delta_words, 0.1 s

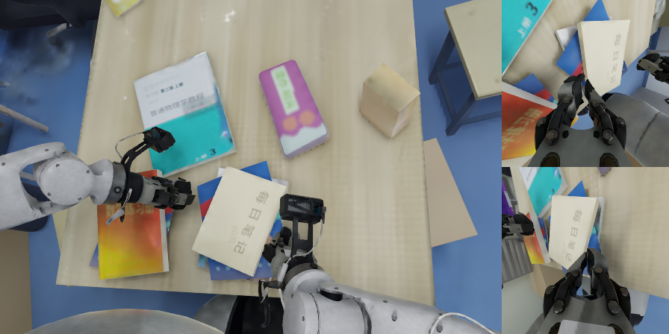R -115 765 65, -37 75 54, 87 49 -9, 0. L -300 762 148, 58 81 -3, 73 -54 -42, 0. Camera 869, -21 94 25, 98 22 0

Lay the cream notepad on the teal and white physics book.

R left 10 down 24 away 8 tipnear 2 tipleft 1 L right 13 down 28 near 6 tipnear 2 tipleft 2
